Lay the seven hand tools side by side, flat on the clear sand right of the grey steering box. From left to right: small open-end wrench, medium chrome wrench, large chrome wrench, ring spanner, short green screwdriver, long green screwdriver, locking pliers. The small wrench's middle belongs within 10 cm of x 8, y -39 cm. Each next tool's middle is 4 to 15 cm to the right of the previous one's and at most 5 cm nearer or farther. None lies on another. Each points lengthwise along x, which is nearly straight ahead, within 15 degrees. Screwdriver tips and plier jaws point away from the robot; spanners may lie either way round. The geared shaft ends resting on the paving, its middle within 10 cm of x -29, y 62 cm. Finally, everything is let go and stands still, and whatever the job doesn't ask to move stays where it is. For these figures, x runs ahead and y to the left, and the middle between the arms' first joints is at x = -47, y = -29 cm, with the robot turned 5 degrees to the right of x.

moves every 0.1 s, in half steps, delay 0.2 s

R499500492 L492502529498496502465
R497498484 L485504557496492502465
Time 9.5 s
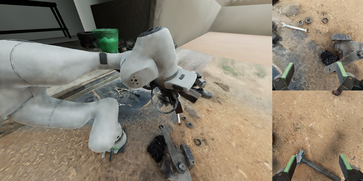C544 R549590153545589500502499400090e401544165 L550588309548588498500498400091e401544293

R491496463 L477506584490478505468
R487494441 L472508600485468509478
R480490418 L470508600481458513488
R475486406 L472504596479454514500
R474482404 L477500590477450516500
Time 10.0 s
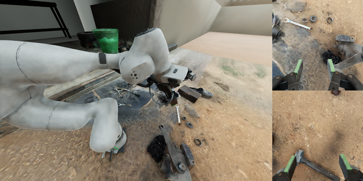C544 R548591146546589501501500400090e400544166 L546590323546589498516489402056e403542289

R472482403 L479498587477448516500
R472482403 L481498587475446516500
R472484403 L481500587475446516500
R472484403 L481500585475446516500
R474486402498498504500 L481500585475446514500
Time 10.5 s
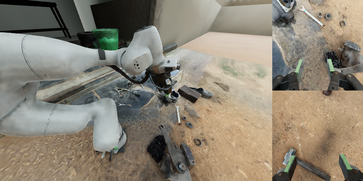C544 R544588130547588501501500400090e400545166 L542592340540591500548479415056e409537284

R474486402498498506500 L481500583475446514500
R474488400498498506500 L481500583475446514500
R477490408498496506500 L480500581477446514500
R481490416498496506500 L480502581477444514500
R485494437497498508500 L480504581477444514500
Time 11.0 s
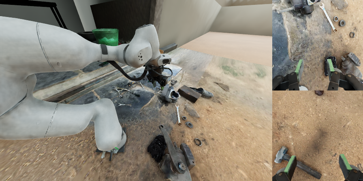C544 R540586114548588501501500400090e401544166 L537594355534594501574474438056e419530283

R488494455497498508500 L480506581477444512500
R490496469497498508500 L478510580479444512500
R492498479498498506500 L476512578479444512500
R491498483498498506500 L476516576481444513500
R491500485498496506500 L474518574481444513500
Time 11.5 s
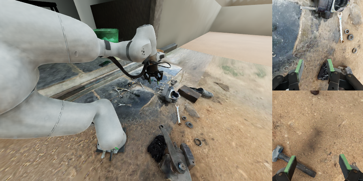C544 R540586109547588501501500400090e402542164 L533597369528596501591474467056e429525284

R491498485498496506500 L472524572483444513500
R491498485498498504500 L472528570483442513500
R495498486 L471532568483442511500
R497500490 L469536566485442511500
R498500496 L469542560487442509500
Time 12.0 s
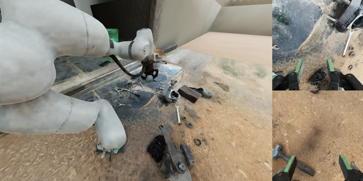C544 R539585108546589500502500400090e403542164 L527603381520598501598480503056e439521288

L469548556489442509500
L470554550491442509500
L470558546493442509500
L469562542495442510500
L467566535497442510500
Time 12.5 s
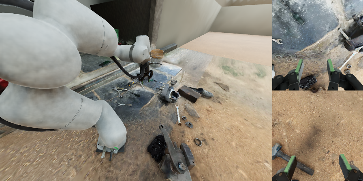C544 R539586107546589500502499400090e404541164 L519615390512599498590489542056e448518293

L463568531499442510500
L462570529499442512500
L462570527501442512500
L462570529503442512500
L459574531503444512500
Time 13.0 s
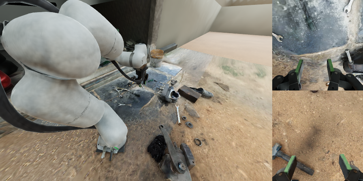C544 R539586107546589500502499400090e404541164 L512627395507600497572496569056e454517298

L457578531503446512500
L461582531503456510500
L468578530505468508500
L476562524506480506500
L484552519504488504500
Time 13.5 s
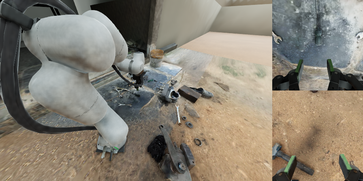C544 R539586107546589500502499400090e404541164 L505642399502600498548501588056e460518304

L491542515504494502500
L493536513504496502500
L495532512
L497528510
L497522510
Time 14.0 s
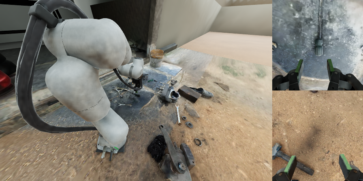C544 R539585107546589500502499400090e403541164 L503651400499600498545502589056e465519310

L499518508504496498500
L499518508504496496500
L502518506504496496500
L502514506
L502510504
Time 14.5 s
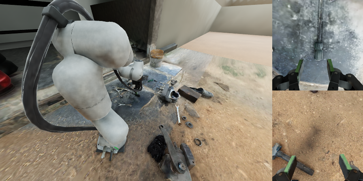C544 R539585107546589500502499400090e403541164 L502655401498600499544502590056e467519313

L502504504
L502500504
L504498504
L504498504
L502498504
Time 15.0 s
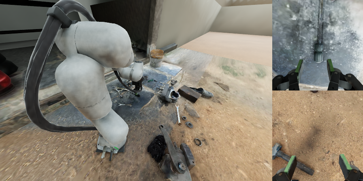C544 R538585107546589500502499400090e403541164 L502656401499600499544501590056e468520314

hold
hold
hold
hold
hold
